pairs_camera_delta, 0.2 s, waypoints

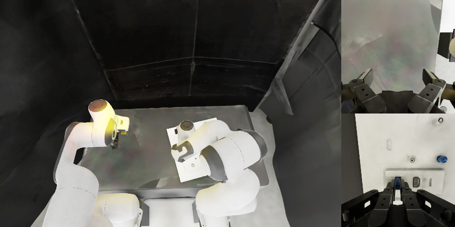R 88 231 1237, 1 52 86, 97 -22 12, 9. L -278 137 991, 0 51 86, 3 86 -51, 85. Camera 1222, -2 -52 -85

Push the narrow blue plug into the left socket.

R: position x=+0 y=+1 z=+2 rotation rx=-0.4 ry=+0.4 rz=+0.6 grip=-9
